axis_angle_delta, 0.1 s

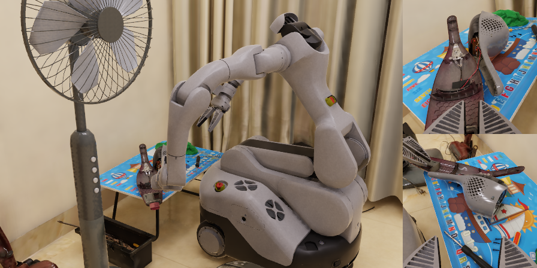R 457 -74 198, 21 64 -74, 95 -30 0, 79. L 406 320 66, 68 -54 -49, -68 -71 -17, 17. Camera -689 1515 875, 56 -76 -34, -81 -59 0

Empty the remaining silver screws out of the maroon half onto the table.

right position: 0.0 0.0 0.0; rotation: -0.17 0.92 -0.36 0.1; gripper: 8.0
left position: -0.9 -0.2 -0.2; rotation: 0.64 -0.70 -0.33 1.7; gripper: 1.8
